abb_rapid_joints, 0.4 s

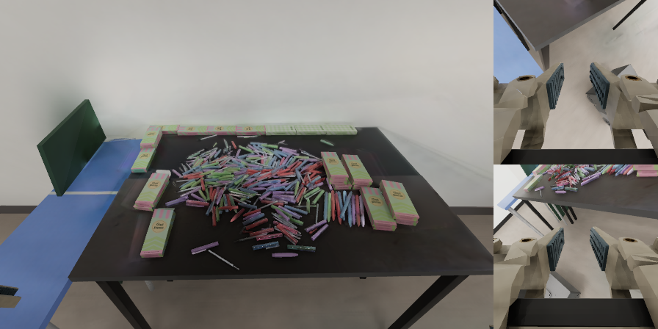R joints 89 10 55 115 43 28 -143, 436 -448 130, 52 65 -56, 55 -75 -37, 30. L joints -93 1 73 -117 -110 57 15, 515 490 126, 23 -50 -84, -58 -76 29, 30. Base. Head 0 38. Camera 299 0 633, 79 0 -61, 0 -100 0
T_ROB_R: MoveAbsJ [89.4,10.1,55.3,114.7,42.8,27.8,-143.0], vmax, fine, tool0;
T_ROB_R: g_MoveTo 30.5;
T_ROB_L: MoveAbsJ [-93.5,0.8,73.1,-116.5,-110.4,57.2,14.6], vmax, fine, tool0;
T_ROB_L: g_MoveTo 29.6;
Set_base [0.0,0.0,0.0];
Set_head [0.0,38.4];

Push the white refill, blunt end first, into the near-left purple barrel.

T_ROB_R: g_MoveTo 29.9;
T_ROB_L: g_MoveTo 29.1;
Set_base [19.7,2.2,0.0];
